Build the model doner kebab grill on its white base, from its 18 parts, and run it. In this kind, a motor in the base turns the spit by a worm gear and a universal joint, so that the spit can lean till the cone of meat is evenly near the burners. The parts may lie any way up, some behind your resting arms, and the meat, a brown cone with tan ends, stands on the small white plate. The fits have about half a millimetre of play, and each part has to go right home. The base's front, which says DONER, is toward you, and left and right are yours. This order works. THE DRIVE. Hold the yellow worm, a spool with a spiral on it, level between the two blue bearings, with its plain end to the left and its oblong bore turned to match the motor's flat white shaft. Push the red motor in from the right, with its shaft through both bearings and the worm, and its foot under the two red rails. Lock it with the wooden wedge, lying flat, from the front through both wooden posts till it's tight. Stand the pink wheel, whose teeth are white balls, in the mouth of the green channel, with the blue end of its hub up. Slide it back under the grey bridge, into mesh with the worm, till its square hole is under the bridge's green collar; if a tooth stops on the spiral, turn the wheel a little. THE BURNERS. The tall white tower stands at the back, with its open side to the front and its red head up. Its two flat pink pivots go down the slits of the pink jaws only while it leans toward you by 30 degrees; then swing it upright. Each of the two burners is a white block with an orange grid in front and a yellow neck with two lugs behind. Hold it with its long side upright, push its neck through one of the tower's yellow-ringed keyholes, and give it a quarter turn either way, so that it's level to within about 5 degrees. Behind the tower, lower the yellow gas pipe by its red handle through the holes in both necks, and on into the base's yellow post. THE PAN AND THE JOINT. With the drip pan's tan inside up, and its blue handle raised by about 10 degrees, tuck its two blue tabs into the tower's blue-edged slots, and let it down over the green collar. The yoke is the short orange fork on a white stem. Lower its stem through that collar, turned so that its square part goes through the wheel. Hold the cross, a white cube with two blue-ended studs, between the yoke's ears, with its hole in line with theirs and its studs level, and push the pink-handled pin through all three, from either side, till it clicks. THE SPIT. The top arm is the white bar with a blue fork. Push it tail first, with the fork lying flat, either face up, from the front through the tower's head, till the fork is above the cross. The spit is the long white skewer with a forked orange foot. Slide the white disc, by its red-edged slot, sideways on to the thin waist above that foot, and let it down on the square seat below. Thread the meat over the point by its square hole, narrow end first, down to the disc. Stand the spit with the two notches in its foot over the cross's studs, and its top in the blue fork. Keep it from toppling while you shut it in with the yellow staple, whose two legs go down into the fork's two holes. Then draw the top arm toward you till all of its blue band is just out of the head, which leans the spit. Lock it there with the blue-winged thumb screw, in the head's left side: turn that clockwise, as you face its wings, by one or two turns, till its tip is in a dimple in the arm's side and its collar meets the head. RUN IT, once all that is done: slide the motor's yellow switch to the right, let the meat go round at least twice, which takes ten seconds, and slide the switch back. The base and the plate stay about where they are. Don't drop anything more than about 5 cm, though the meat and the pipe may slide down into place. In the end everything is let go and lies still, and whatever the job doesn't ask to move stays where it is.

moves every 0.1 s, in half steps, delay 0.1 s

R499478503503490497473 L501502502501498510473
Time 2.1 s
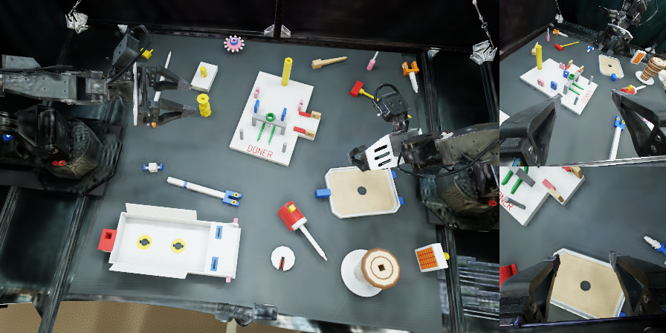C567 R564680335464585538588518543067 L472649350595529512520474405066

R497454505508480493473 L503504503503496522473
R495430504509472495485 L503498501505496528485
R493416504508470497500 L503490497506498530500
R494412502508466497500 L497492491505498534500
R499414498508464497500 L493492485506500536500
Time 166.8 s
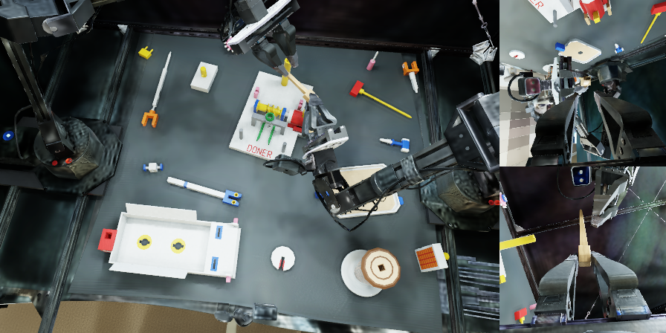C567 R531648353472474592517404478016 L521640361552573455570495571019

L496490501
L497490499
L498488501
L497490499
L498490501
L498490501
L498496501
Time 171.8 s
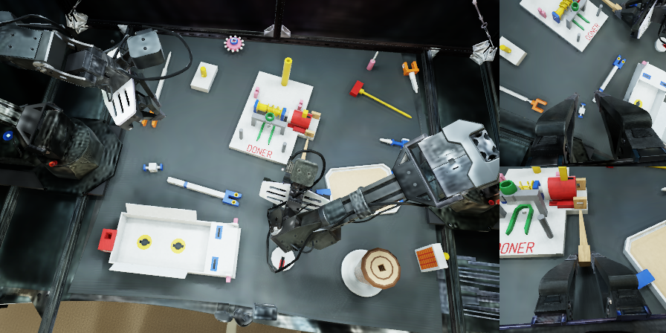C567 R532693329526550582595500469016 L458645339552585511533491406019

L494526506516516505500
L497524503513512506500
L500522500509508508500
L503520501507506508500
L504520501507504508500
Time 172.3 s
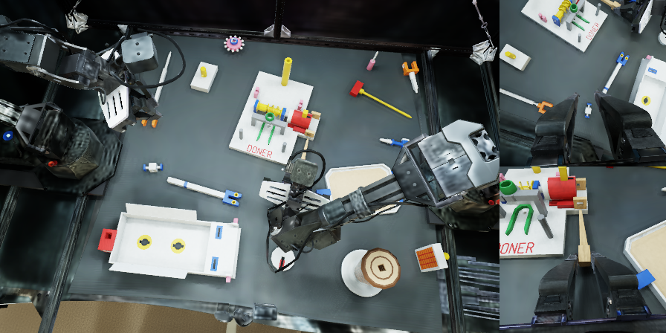C567 R532693329527550582595500469016 L456646340554584512527496404019

L504520501507504508500
L503520501507504508500
L502518499504504507500
L502512499
L502506499
hold
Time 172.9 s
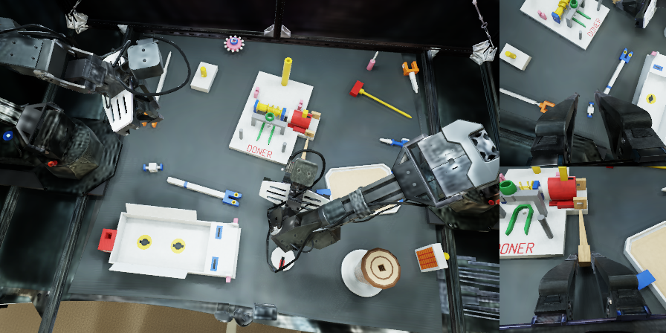C567 R532694329527550582595500469016 L457648340551585513526500403019

hold
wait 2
R501498504
R503498508503500501490
R503496509504502501490
R505498509
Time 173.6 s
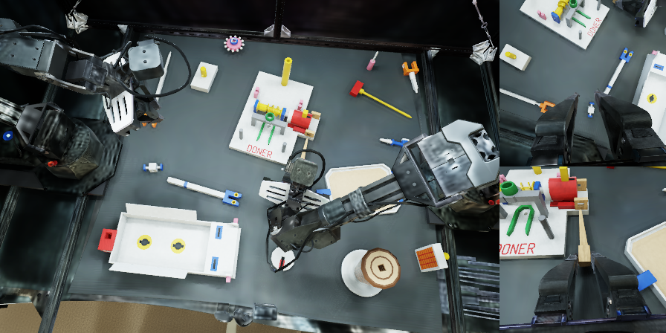C567 R531693330526550583595501469016 L457648340551585513525500403019

R506500506
R505502503
R505502503
R505500503
R503502503
R505500503
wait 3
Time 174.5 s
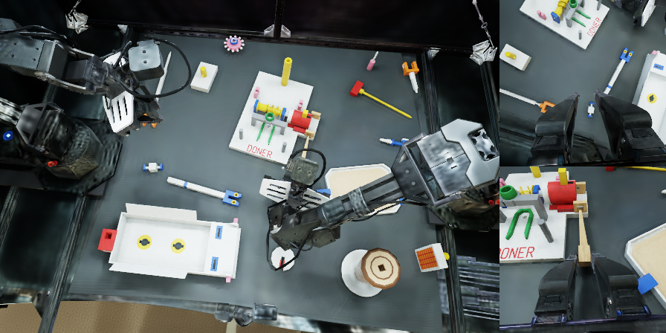C567 R532693330527549583595501469016 L457648340551585513525500403019

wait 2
R501498502
R502500506
R501498508
R501500508
R501498510
R500498506
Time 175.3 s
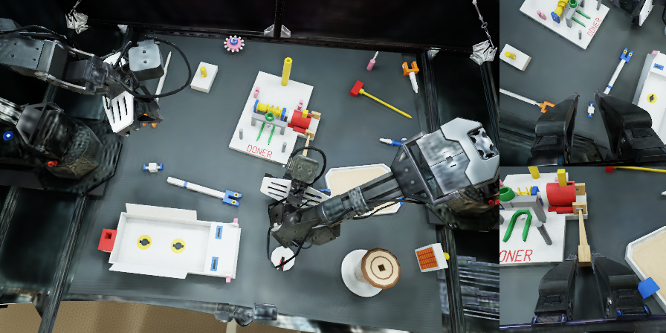C567 R533694332528548583595500468016 L457648340551585513525500403019

R499494509
R499494509
R499494511
R500500500500500500490
R500500500
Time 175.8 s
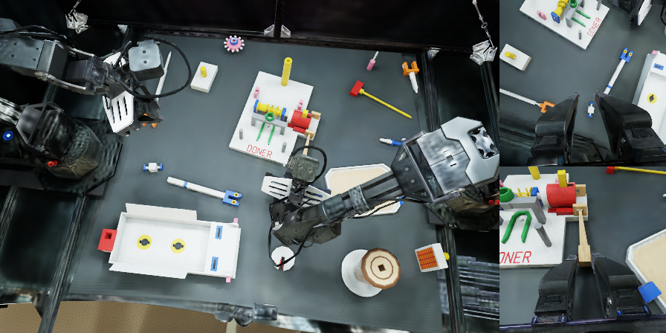C567 R533694333527548584595500469016 L457648340551585513525500403019

hold
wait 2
R498500494
R497500492
R497502491
R493500485
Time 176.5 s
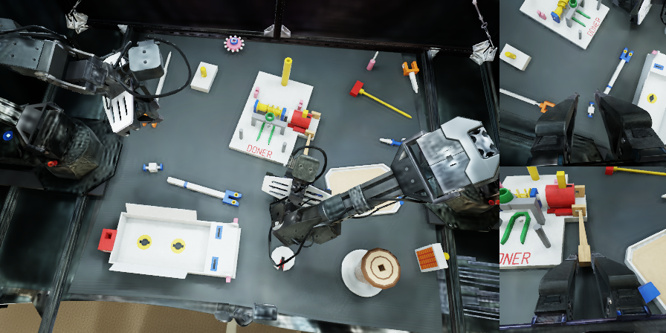C567 R534694333528547584595500468016 L457648340551585513525500403019

R492500484
R490498482
R489500479
R490500478
R490500478
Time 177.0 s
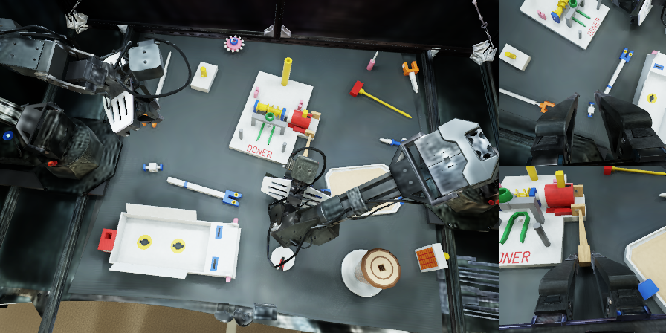C567 R533694332529547583595500467016 L457648340551585513525500403019

R490500478
R492500482
R490500484
R491500486
R492500488
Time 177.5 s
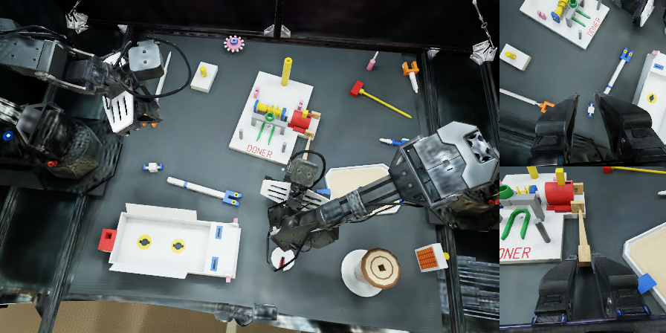C567 R533694330529547584595500467016 L457648340551585513525500403019

R494500487
R494500489
R494500489
R496500493
hold
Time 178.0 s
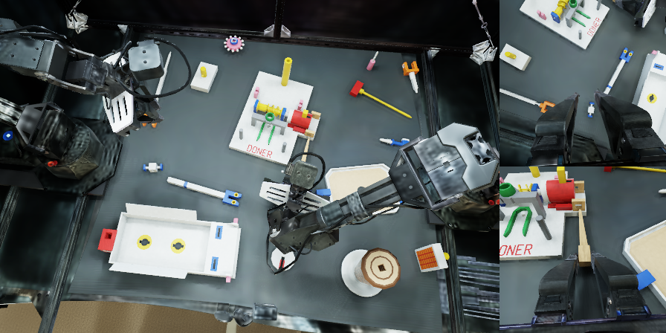C567 R532694329528547584595500468016 L457648340551585513525500403019

hold
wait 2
R501498504499500503490
R503498508
R502494512497500503490
R503492516496502506490
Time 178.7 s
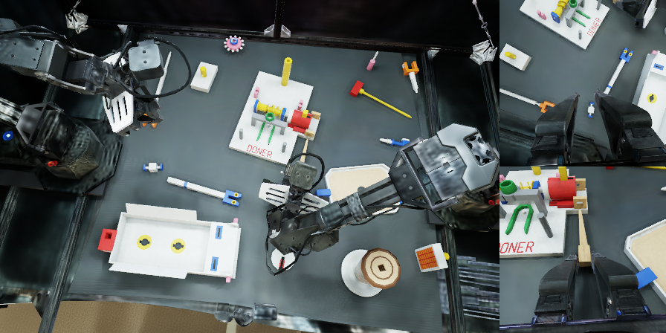C567 R531694329527548583595501469016 L457648340551585513525500403019

R504490513497502505490
R504488513
R504488511
R504488511
R504488511
R504488511
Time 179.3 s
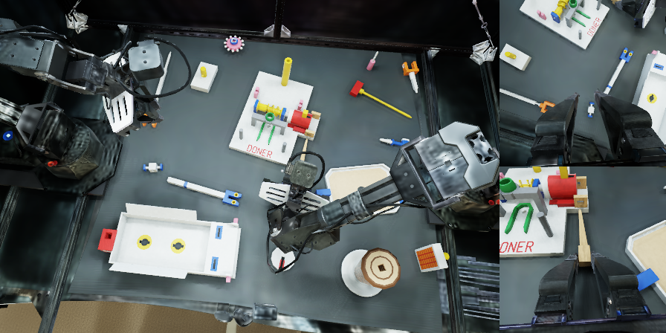C567 R532695329526549583595501469016 L457648340551585513525500403019

R503490509
R501494504
hold
hold
hold
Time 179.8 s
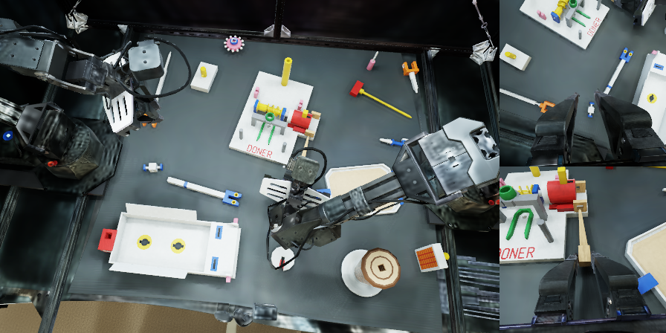C567 R532693330527550582595502468016 L457648340551585513525500403019

R501500504
R503500508
R502498506
R503500503
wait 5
R499500504
R501500508
R502500512
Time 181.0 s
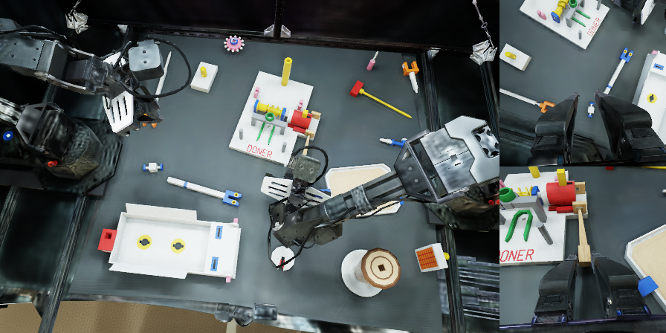C567 R533693331526550583595502468016 L457648340551585513525500403019

R503500509
R503498509
R503500509
R503498509
R501500510
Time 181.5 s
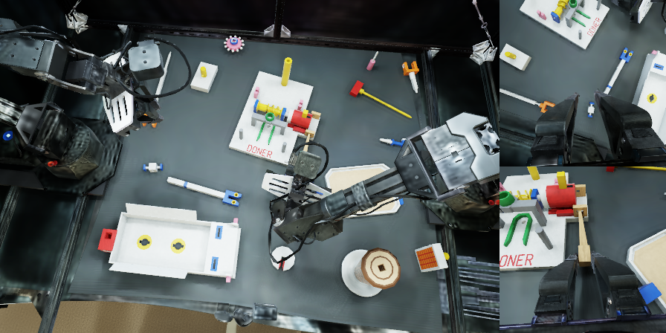C567 R533693333526550582595502468016 L457648340551585513525500403019

R501500510
R504500511
R504500511
R503500509
R503500509
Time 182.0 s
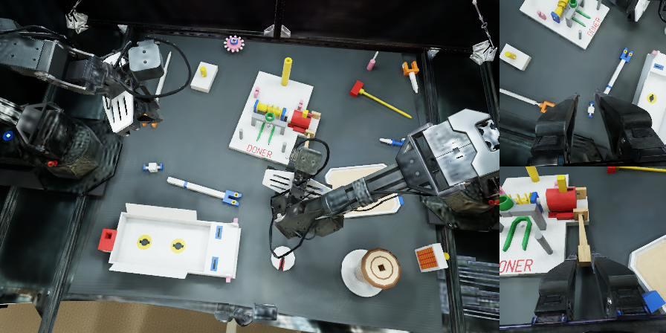C567 R534693336526550582595502468016 L457648340551585513525500403019

R504500511
R504500511
R501498510
R504500511
R504498511
